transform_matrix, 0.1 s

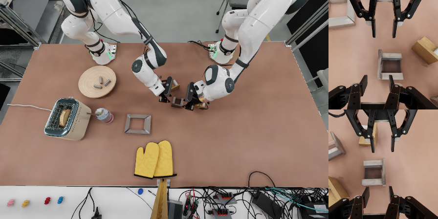R 435 53 103, 11 48 -87, 97 -23 0, 44. L 471 160 97, -11 -49 -87, -97 22 0, 48. Camera 828 28 931, -35 -1 -94, 0 100 -1
right matrix: 0.202 0.973 0.114 0.435 0.849 -0.232 0.475 0.053 0.489 0.001 -0.872 0.103; gripper: 0.044
left matrix: -0.193 -0.975 -0.111 0.471 -0.844 0.222 -0.488 0.160 0.500 -0.001 -0.866 0.097; gripper: 0.048

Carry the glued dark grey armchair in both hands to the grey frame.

right matrix: 0.195 0.974 0.115 0.443 0.845 -0.227 0.483 0.060 0.497 0.003 -0.868 0.093
left matrix: -0.193 -0.975 -0.112 0.470 -0.846 0.223 -0.485 0.161 0.497 0.001 -0.867 0.094
